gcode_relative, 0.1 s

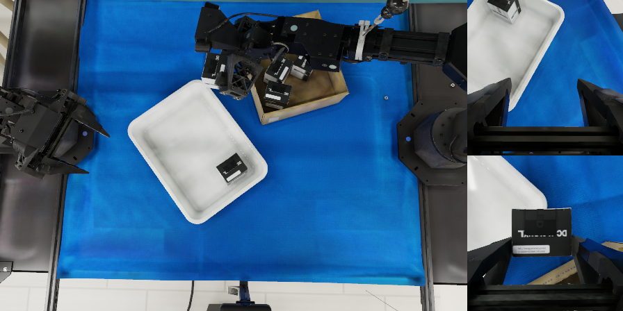R 116 55 155, 10 51 -86, 98 -17 1, 58. L -81 283 225, -28 -64 -72, -91 40 0, 70. Camera -199 18 877, 18 1 -98, 3 -100 -1

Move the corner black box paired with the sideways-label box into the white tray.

T1 G91 G1 X-8.8 Y10.0 Z-0.9 A-0.1 B0.2 C2.7 S53.7
